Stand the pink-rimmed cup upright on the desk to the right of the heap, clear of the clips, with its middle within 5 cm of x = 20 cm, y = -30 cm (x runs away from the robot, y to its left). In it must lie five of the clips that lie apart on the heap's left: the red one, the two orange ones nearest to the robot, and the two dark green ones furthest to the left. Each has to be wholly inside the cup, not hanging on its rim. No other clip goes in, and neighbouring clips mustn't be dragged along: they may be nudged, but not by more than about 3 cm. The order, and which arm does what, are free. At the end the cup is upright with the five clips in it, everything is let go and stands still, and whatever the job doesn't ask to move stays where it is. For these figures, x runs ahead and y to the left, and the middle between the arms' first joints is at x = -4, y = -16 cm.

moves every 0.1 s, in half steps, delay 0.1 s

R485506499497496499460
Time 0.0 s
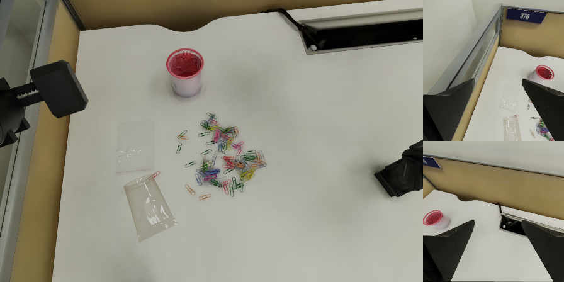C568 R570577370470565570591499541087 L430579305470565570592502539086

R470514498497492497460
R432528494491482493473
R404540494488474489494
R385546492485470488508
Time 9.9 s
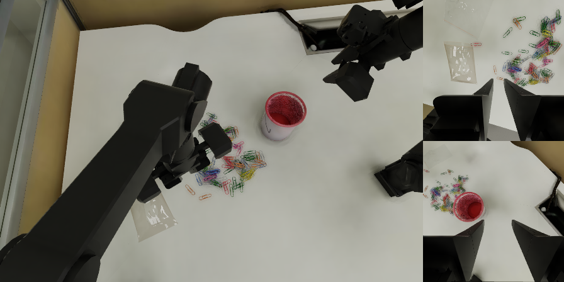C568 R564608339461589522550501586050 L486629287499600499584501555018

R599470546492516490500 L500562489500480500500
R601472545494516489500 L501560491500486500500
R601472547494516489500 L501558491500490500500
R597472546493514492500 L502542495
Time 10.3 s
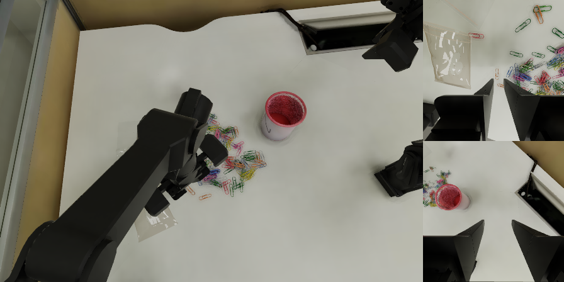C568 R581602347468592522559501581050 L486640285499600499577501564018

R594474543493514492500 L501528496
R568482531495512493500 L500512500
R543488521497508497500 L500504500
R519496510
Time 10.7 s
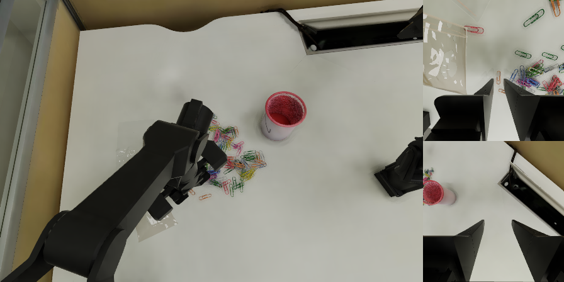C568 R599597355475595521566502575050 L486646284499600499575501566018

R508498504
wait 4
L501504497
L503506497
L504508499
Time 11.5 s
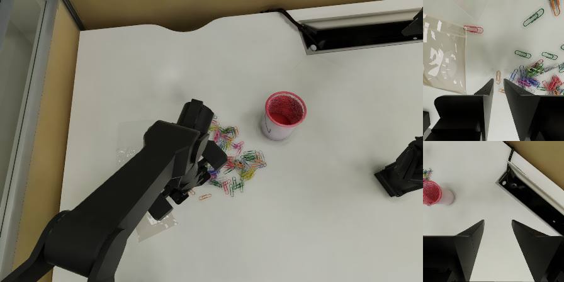C568 R601597356475595520568502574050 L486646284499600499575501566018

L504508499
L502504499
L502504499
L502508499
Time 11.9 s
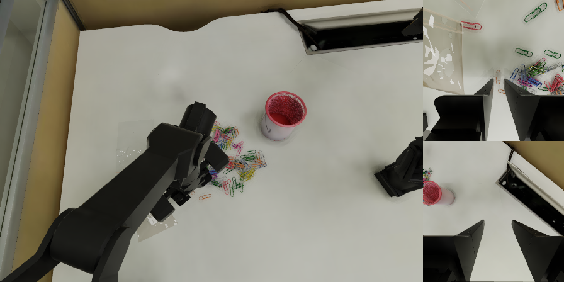C568 R601597356475595520568502574050 L487648284499600499575501566018

L502510499
L500508500
L498506501
L499506498
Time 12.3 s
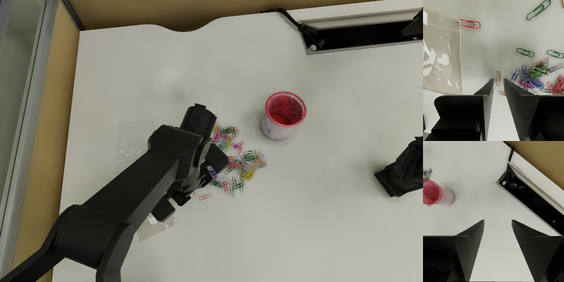C568 R601597356475595520568502574050 L487649284499600499575501566018

L500506500
L500506500
L500506500
L500506500
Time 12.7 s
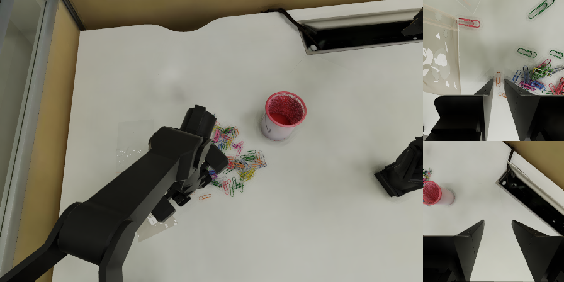C568 R601597356475595520568502574050 L487650284499600499575501566018

L500500500
hold
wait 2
L500500500500500500482
L500500500500500500482
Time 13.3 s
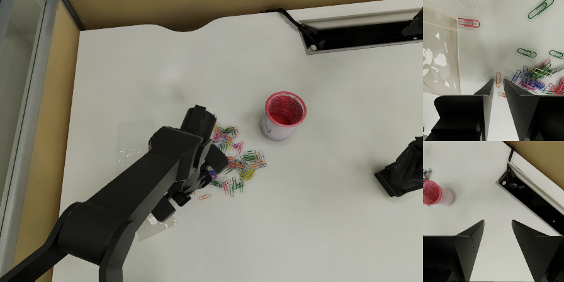C568 R601597356475595520568502574050 L487650284499600500575501566012

L500500500500500500495
L500500500500500500495
L500500500500500500495
L500490500
L500480500
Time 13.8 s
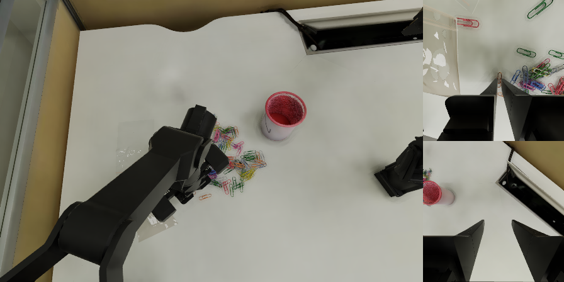C568 R601597356475595520568502574050 L487650284499600500575501566005

L500464500
L501452502
L501468502
L501488502
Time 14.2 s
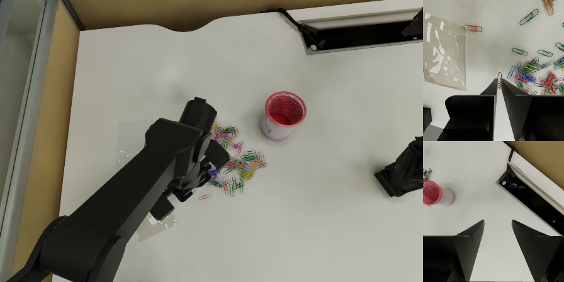C568 R601597356475595520568502574050 L487643284499600499575501566005

hold
hold
hold
L512490511504508499495
L524482519506516500495
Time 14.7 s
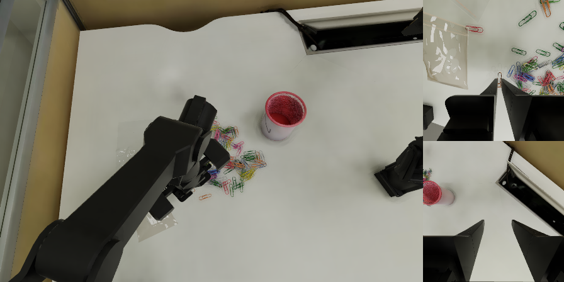C568 R601597356475595520568502574050 L487643284499600500576501566005

L553460543513534500495
L576446560516548498495
L591434570518558498495
L593434571518560498495
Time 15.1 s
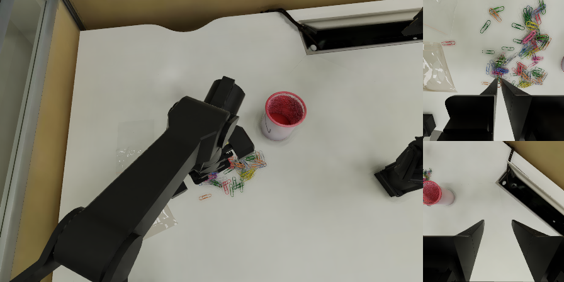C568 R601597356475595520568502574050 L499634293502600508590495544005

L596432572521560499495
L598432571521560499495
L600450573518554498495
L603468576516550498495
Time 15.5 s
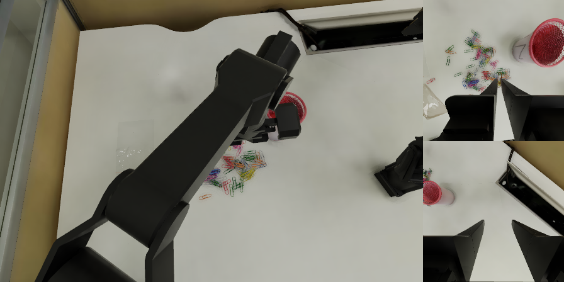C568 R601597356475595520568502574050 L518622307509598519600491503005

L601484576515546499495
L600490577515542499495
L574494554510530499495
L551494535506520500495
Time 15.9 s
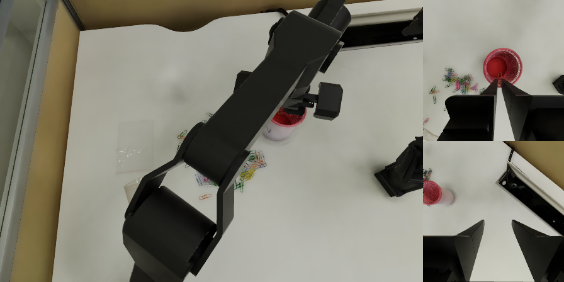C568 R601597356475595520568502574050 L538620322517596524595491472005

L522498515502508499495
L506500506
hold
hold
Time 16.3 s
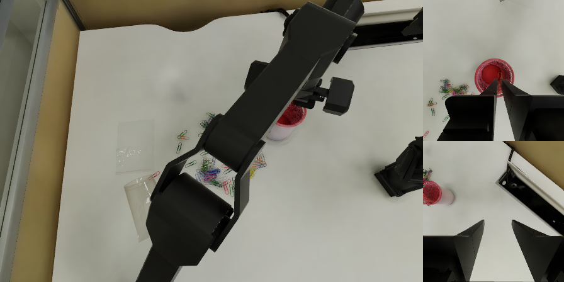C568 R601597356475595520568502574050 L543620325518595524594491466005

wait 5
L502512506
L503524509
L504548511497500503495
L506566511492500507495
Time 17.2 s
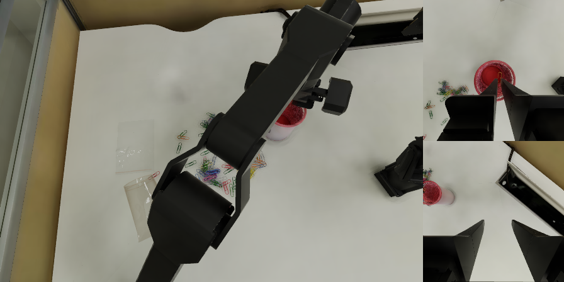C568 R601597356475595520568502574050 L543622326518595525594491466005

L503574508488500508495
L502572506488500508495
L503556503492500507495
L503542501494500506495
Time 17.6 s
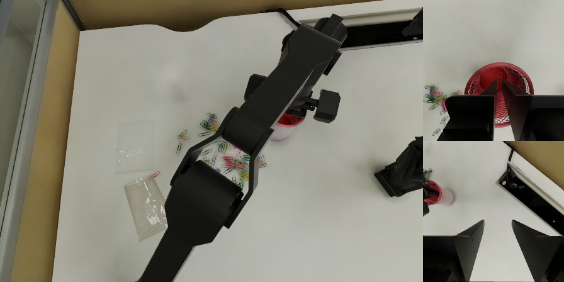C568 R601597356475595520568502574050 L543636327513598517594493467005

L501520502
L500506500
hold
hold
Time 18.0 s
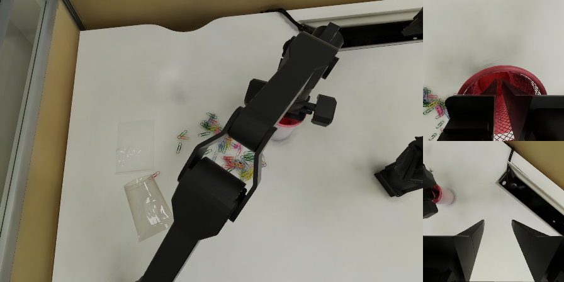C568 R601597356475595520568502574050 L543640327511598515594494467005

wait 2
L500502500500500500514
L501498502499500498508
L500484500503500497507
L500470500505500496495
L499434496512500492505
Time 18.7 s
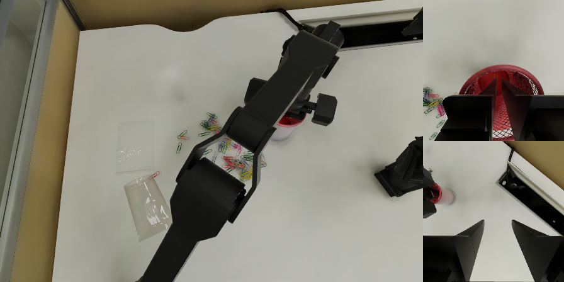C568 R601597356475595520568502574050 L543638327512598517594494467010

L499404496517500488500
L477410476512512492505
L456430458506524500505
L428472430500540511500
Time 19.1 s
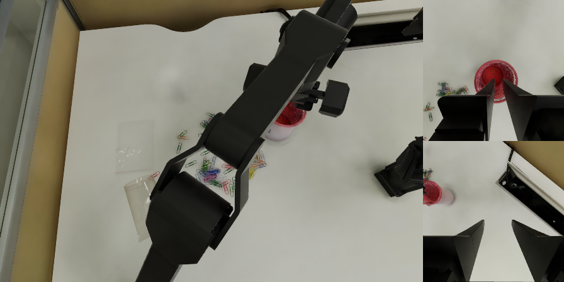C568 R601597356475595520568502574050 L541622325519595524592491462015

L412502413493548515500
L408534408490554519500
L412550413490556520500
L413562416490556520500
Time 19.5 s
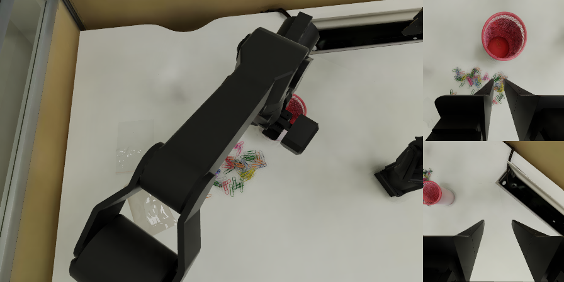C568 R601597356475595520568502574050 L526621310517597515578496437017

L413564416490554520500
L414566418490554520500
L416566418490554520500
L425568427491542516500
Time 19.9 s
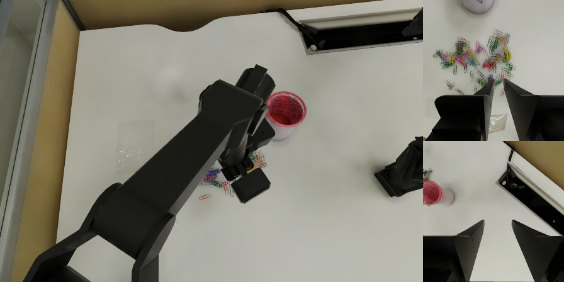C568 R601597356475595520568502574050 L508633293508600503549499413017

L434570439493528511500
L456554460498512505500
L472536476
L490516491
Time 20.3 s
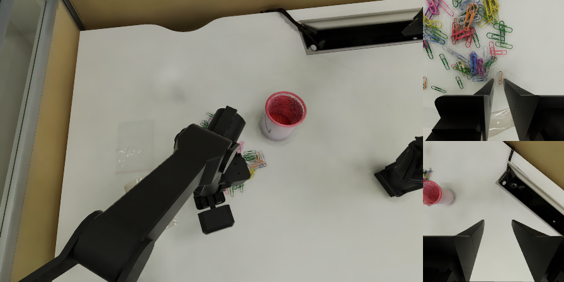C568 R601597356475595520568502574050 L495646280500600497528497404017

L498506494
L500500500
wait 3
L500504500
L499508498
L499510498
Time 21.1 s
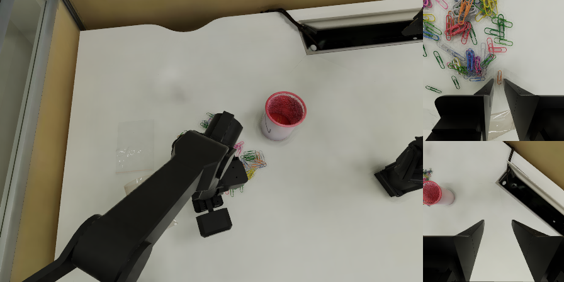C568 R601597356475595520568502574050 L494648279500600498528498404017

L501510497
L501508497
L501506497
L499506498
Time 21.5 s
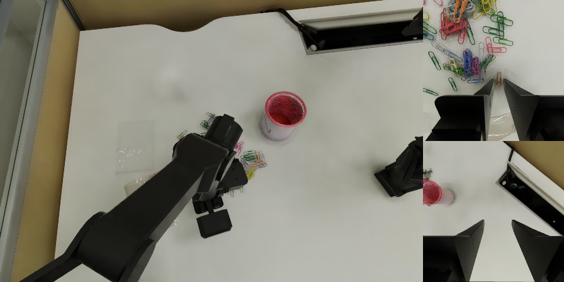C568 R601597356475595520568502574050 L494649278500600498528498404017

L499506498
L500506500
L500506500
L499508498
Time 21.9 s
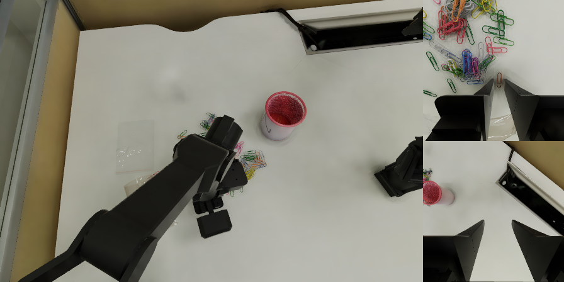C568 R601597356475595520568502574050 L494650278500600498528498404017

L500500500
L500500500
hold
hold
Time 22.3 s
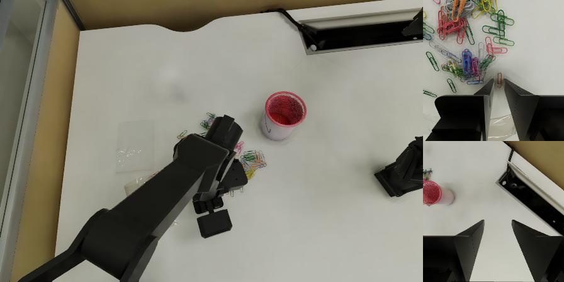C568 R601597356475595520568502574050 L494650279500600498528498404017

L500502500502500499483
L500502500502500499483
L502502499500500500495
L499500498498500501495
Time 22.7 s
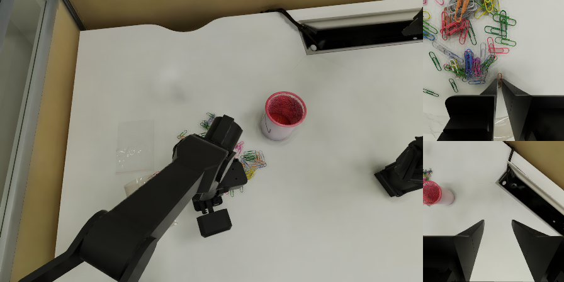C568 R601597356475595520568502574050 L494650279500600499528499404005

L499500498498500501495
L501492497
L499482498
L500464500
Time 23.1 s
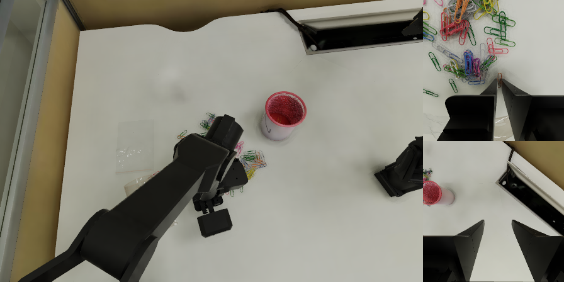C568 R601597356475595520568502574050 L494649279500600498528498404005

L501454502
L501468502
L499488503
hold
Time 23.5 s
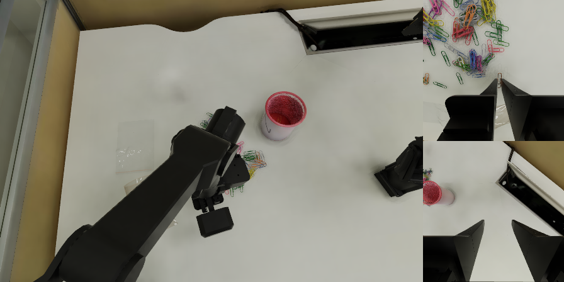C568 R601597356475595520568502574050 L494643279500600498528498404005

hold
L508490512503496497495
L517482519505494496495
L540464541507488491495
L558450556509482488495
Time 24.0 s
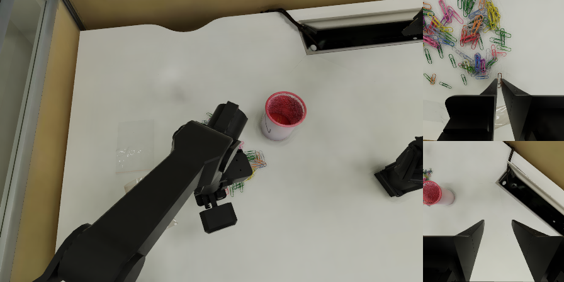C568 R601597356475595520568502574050 L497641282502600500531499405005

L572436572512476485495
L577432574514476485495
L579428580516476484495
L579428580514474485495
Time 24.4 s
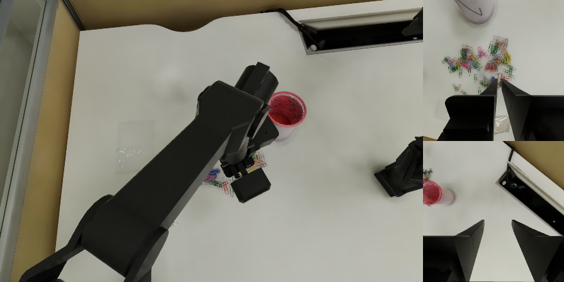C568 R601597356475595520568502574050 L509631294510599508544503410005

L584444581512476485495
L585460584512478485495
L589478589512480487495
L592486592511482488495
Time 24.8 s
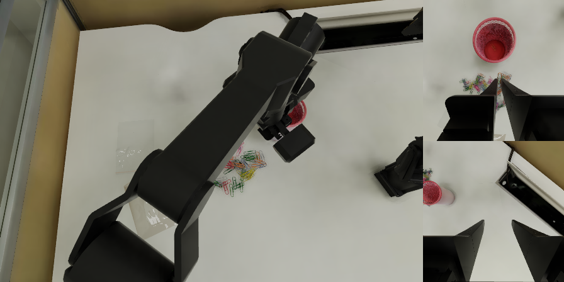C568 R601597356475595520568502574050 L527620310518597519558505419005

L574518576502486495495
L556546556498488501495
L528580530490494508495
L512598515485498512495
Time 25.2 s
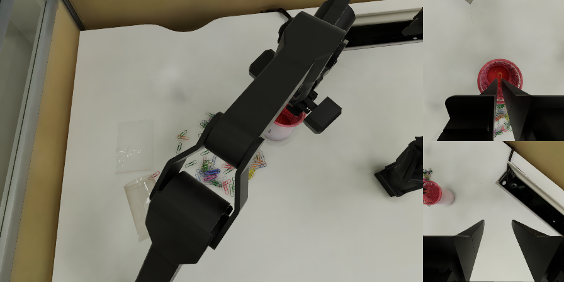C568 R601597356475595520568502574050 L543626326518596523567505426005

L502578506486500509495
L501550502490500508495
L501516502
hold
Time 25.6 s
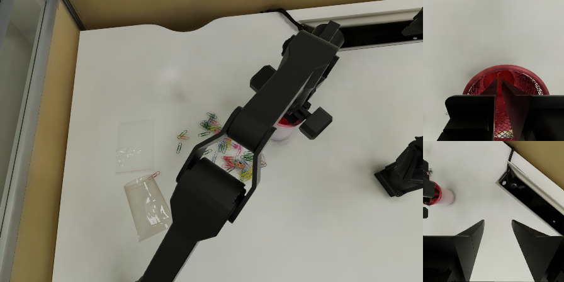C568 R601597356475595520568502574050 L543640327512598515567503426005

hold
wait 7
L500500500500500500514
L498500501500500500508
L500486500503500497507
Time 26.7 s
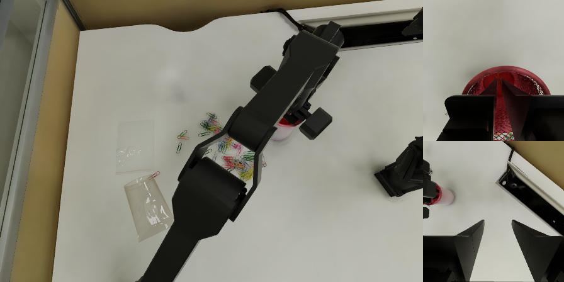C568 R601597356475595520568502574050 L543640327512598515567503426012

L499472498505500496495
L501432497512500492505
L497402499517500488500
L469408492511492490505
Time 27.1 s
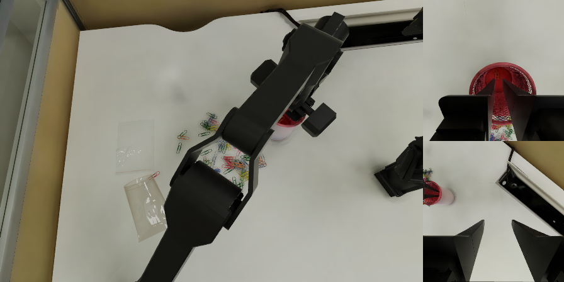C568 R601597356475595520568502574050 L543634327514597518567504426013

L443430484504486494505
L406472474492476501500
L382500467484470503500
L374532468479466507500
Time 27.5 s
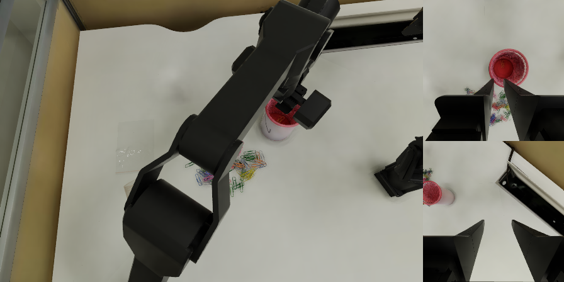C568 R601597356475595520568502574050 L530619324516596523576503435017

L380548468479466507500
L386558471479466507500
L387562470479466505500
L386564471479466505500
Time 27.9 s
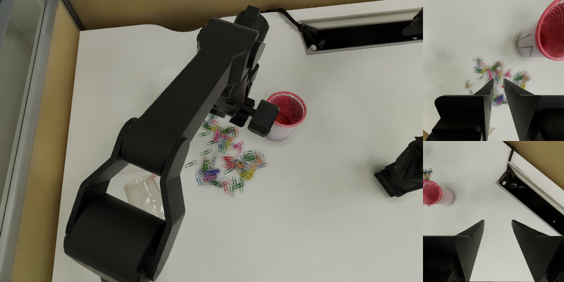C568 R601597356475595520568502574050 L506628317506599511589500455017

L386564471479466507500
L400566476485474505500
L414568480491482503500
L444554486496492501500
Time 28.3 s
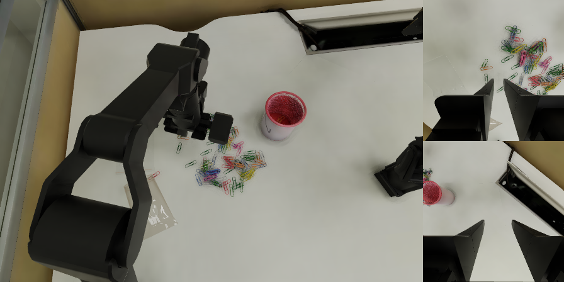C568 R601597356475595520568502574050 L487639313501600501596499473017

L468534492
L488516496
L495506498
hold
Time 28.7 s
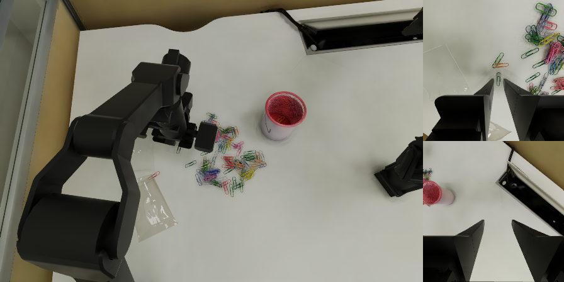C568 R601597356475595520568502574050 L478647310501600499597499477017

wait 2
L500502500
L501506497
L501508496498502501500
L501510497
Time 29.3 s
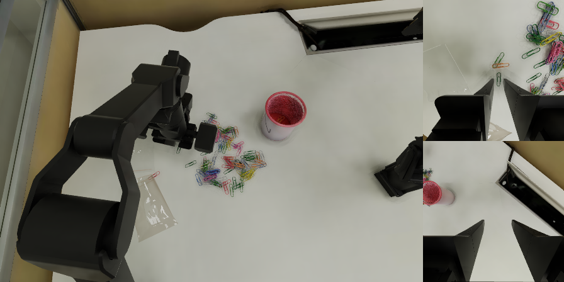C568 R601597356475595520568502574050 L479648310501600499597499476017

L501508497500502500500
L501508497
L501508497
L500506500
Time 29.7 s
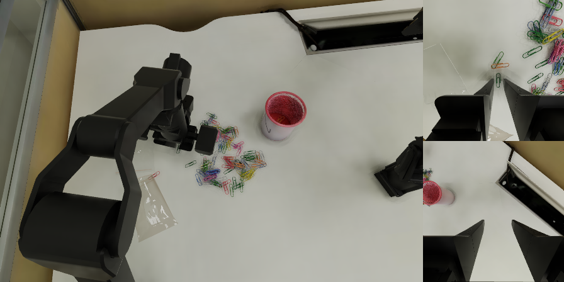C568 R601597356475595520568502574050 L479649310501600499597499475017

L499506498
L499506498
L499506498
L500506500
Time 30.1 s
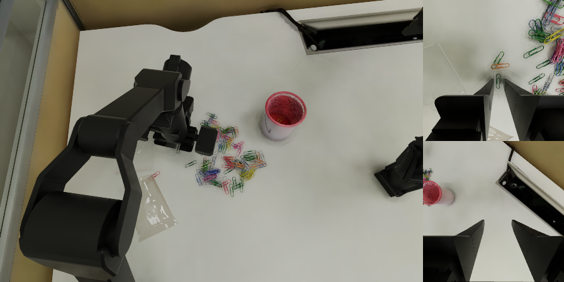C568 R601597356475595520568502574050 L479650310501600499597499475017

L500500500
L500500500
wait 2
L500502500500500500483
L500502500500500500483
L502502499500500500495
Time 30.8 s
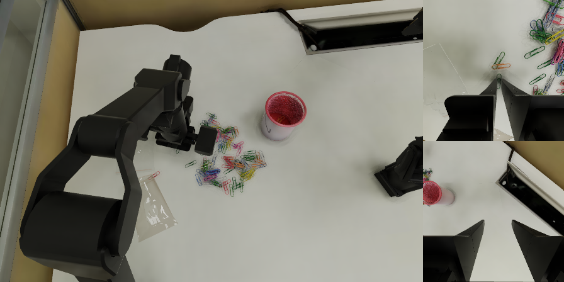C568 R601597356475595520568502574050 L478650310500600499597500475005

L500502500500500500495
L502502499499500498495
L501492497
L502482499
L500464500
L500452500
